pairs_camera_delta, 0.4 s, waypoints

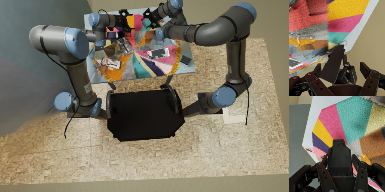R 4 -553 1171, -65 6 76, 59 66 46, 61. L -79 -535 1116, 74 -25 63, -16 -97 -20, 87. Camera 1118, -1 -22 -98

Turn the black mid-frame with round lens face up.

R: position x=+7 y=+20 z=+21 rotation rx=+14.0 ry=+22.6 rz=-9.2 grip=-11 | L: position x=-29 y=+20 z=-2 rotation rx=-11.1 ry=-13.8 rz=-5.6 grip=+1
